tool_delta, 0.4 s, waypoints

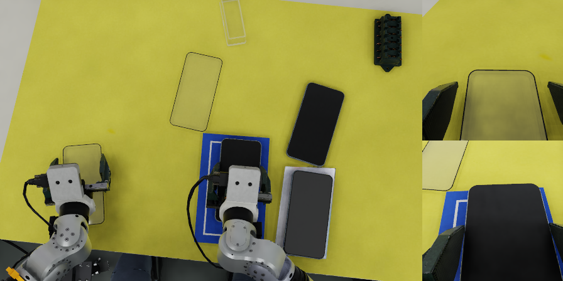R 51 940 136, 6 57 82, 100 2 -9, 73. L -237 950 153, -8 49 87, 100 0 10, 79. Camera 976, 0 98 20, 100 0 0

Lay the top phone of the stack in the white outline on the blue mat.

R484489494501500499487 L500500500500500500501
